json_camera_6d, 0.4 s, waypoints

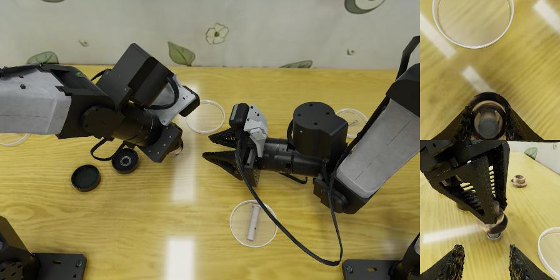R 5 14 576, -93 -10 35, 28 -80 52, 37. L -73 0 607, 35 19 92, 72 58 -39, 28. Camera 564, 0 -54 -84
{"right": {"position": [0.005, 0.014, 0.576], "rotation": [-0.227, -0.586, -0.778, 0.282, -0.804, 0.523], "gripper": 0.037}, "left": {"position": [-0.073, 0.000, 0.607], "rotation": [0.606, -0.792, -0.068, 0.715, 0.581, -0.388], "gripper": 0.028}}

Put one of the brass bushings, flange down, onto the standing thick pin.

{"right": {"position": [0.005, 0.014, 0.576], "rotation": [-0.226, -0.586, -0.778, 0.283, -0.804, 0.523], "gripper": 0.037}, "left": {"position": [-0.072, 0.009, 0.624], "rotation": [0.605, -0.792, -0.081, 0.713, 0.585, -0.387], "gripper": 0.000}}
